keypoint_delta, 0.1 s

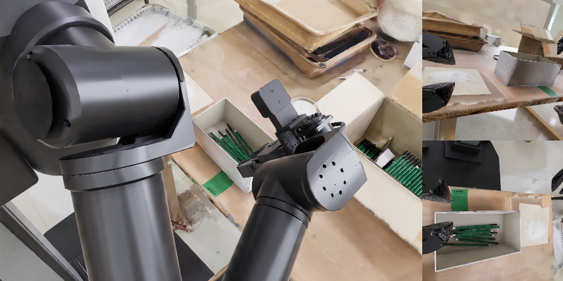R 80 674 427, -38 82 43, 75 0 66, 29. L -224 725 668, 94 34 6, -31 91 -28, 27. Camera 803, 0 81 58, 100 0 0

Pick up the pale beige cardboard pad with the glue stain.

done
